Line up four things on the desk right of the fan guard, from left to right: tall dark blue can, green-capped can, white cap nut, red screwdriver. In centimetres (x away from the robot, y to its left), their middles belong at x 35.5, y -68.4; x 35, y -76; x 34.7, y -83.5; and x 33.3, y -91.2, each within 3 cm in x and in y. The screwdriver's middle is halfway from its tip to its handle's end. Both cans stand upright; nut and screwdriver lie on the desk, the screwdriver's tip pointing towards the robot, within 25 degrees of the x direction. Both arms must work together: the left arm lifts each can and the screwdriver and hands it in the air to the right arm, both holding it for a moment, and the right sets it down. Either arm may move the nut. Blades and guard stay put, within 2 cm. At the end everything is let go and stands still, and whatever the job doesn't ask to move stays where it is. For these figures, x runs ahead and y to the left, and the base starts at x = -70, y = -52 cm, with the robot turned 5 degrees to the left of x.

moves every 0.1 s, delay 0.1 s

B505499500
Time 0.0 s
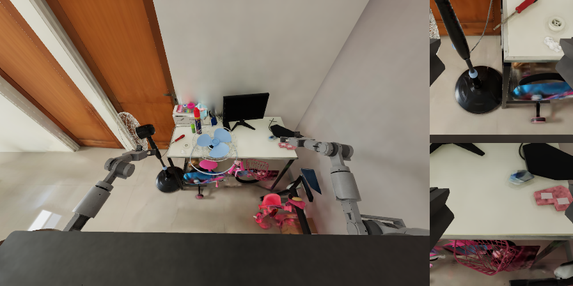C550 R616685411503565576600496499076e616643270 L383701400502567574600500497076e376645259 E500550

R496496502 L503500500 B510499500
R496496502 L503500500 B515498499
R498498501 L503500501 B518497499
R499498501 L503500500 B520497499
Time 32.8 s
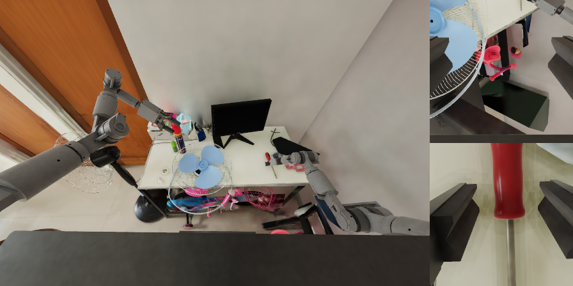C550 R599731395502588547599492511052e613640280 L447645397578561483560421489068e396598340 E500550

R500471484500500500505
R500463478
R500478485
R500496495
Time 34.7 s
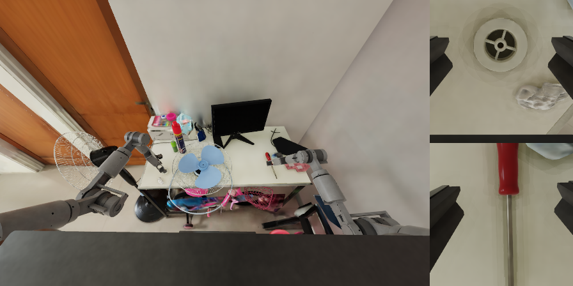C550 R599719388502588547599492512064e614642273 L408724380516598508557498418068e385634299 E500550

L500503498
hold
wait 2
L500503501
L501505502
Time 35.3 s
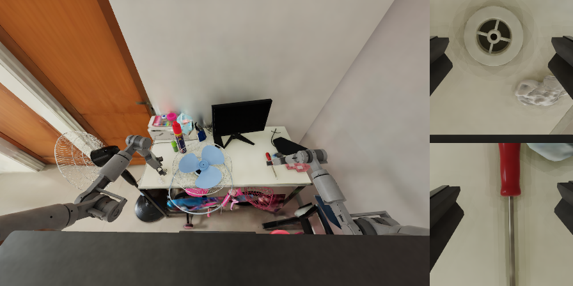C550 R599719388502588547599492512064e614642273 L408725379514599509554500416068e385636297 E500550

L501506502
L501504502
L500504501
L501504501
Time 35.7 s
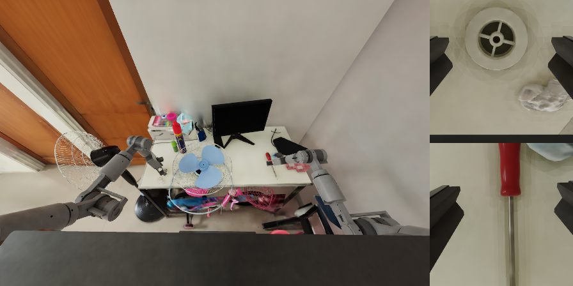C550 R599719388502588547599492512064e614642273 L408727380514599509554500416068e385635297 E500550

L501504501
L500504502
L500504501
L501503501
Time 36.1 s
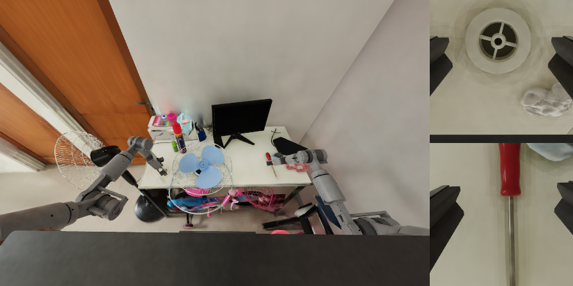C550 R599719388502588547599492512064e614642273 L409729381514599509554500416068e385635298 E500550

L501503501
L500503501
L500503500
L501504500
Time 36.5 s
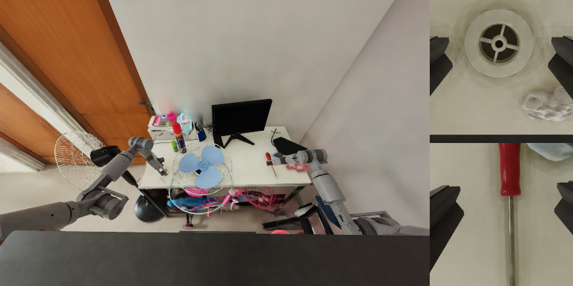C550 R599719388502588547599492512064e614642273 L409730381514599509554500416068e386635298 E500550

L501504500
L500504501
L500504501
L501503500
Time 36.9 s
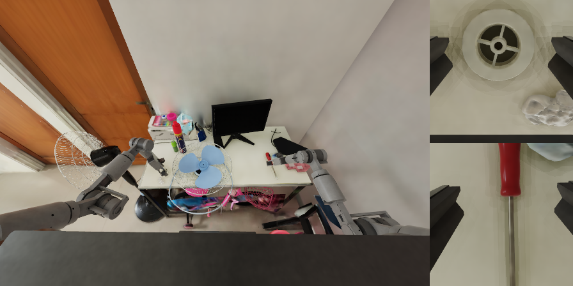C550 R599719388502588547599492512064e614642273 L409732381514599509554500416068e386635299 E500550

L501502500
hold
hold
hold
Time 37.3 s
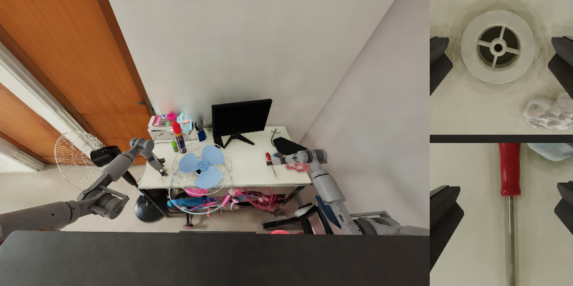C550 R599719388502588547599492512064e614642273 L409732381514599509554500416068e386635299 E500550

hold
L500501500500500500460
L499500500500500500460
L499500500500500500460
L500501500500500500460
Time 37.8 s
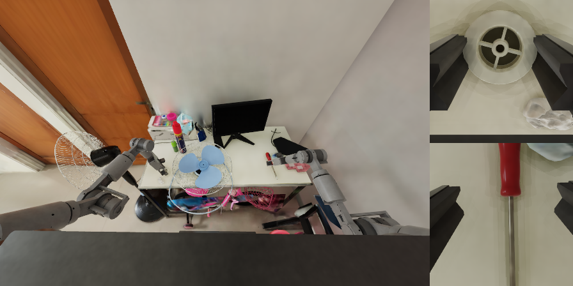C550 R599719388502588547599492512064e614642273 L409732381514598510554500416044e386635299 E500550

L500501500500500500460
L500500500500500500460
L500493500
L500487500
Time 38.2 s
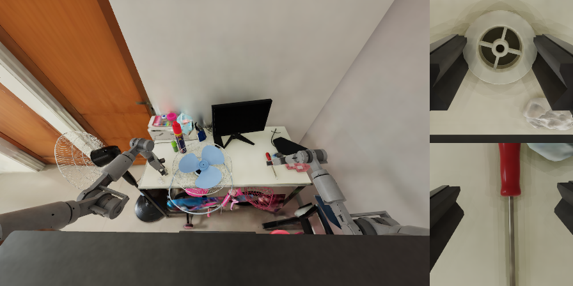C550 R599719388502588547599492512064e614642273 L409732381514599509554500416044e386635299 E500550

L494478504500497500490
L488472508500494500490
L483463512500492501490
L481456514500490501490
